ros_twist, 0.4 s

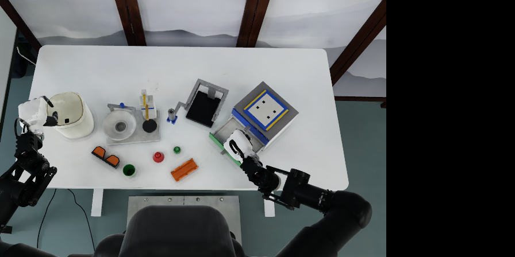R 405 -214 48, 0 1 -100, 75 67 0, 11, tips -54 129 175, -62 167 193, -61 125 142, -81 131 131, -100 135 121. L 505 414 186, 55 -33 -77, 82 40 41, 15, tips 44 114 194, 51 159 205, 49 121 147, 71 121 140, 92 120 134. Camera 59 -41 1165, 36 -1 -93, 0 -100 1

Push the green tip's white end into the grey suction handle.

right_twist: {linear: {x: 0.001, y: 0.000, z: 0.055}, angular: {x: 0.00, y: 0.00, z: 0.00}}
right_gripper: {position: 0.000}
right_thumb: {thumb_x: 0.000, thumb_y: 0.000, thumb_z: 0.000}
right_index: {index_x: 0.000, index_y: 0.000, index_z: 0.000}
right_middle: {middle_x: 0.000, middle_y: 0.000, middle_z: 0.000}
right_ring: {ring_x: 0.000, ring_y: 0.000, ring_z: 0.000}
right_little: {little_x: 0.000, little_y: 0.000, little_z: 0.000}
left_twist: {linear: {x: 0.000, y: 0.000, z: 0.000}, angular: {x: 0.00, y: 0.00, z: 0.00}}
left_gripper: {position: 0.014}
left_thumb: {thumb_x: 0.000, thumb_y: 0.000, thumb_z: 0.000}
left_index: {index_x: 0.000, index_y: 0.000, index_z: 0.000}
left_middle: {middle_x: 0.000, middle_y: 0.000, middle_z: 0.000}
left_ring: {ring_x: 0.000, ring_y: 0.000, ring_z: 0.000}
left_little: {little_x: 0.000, little_y: 0.000, little_z: 0.000}
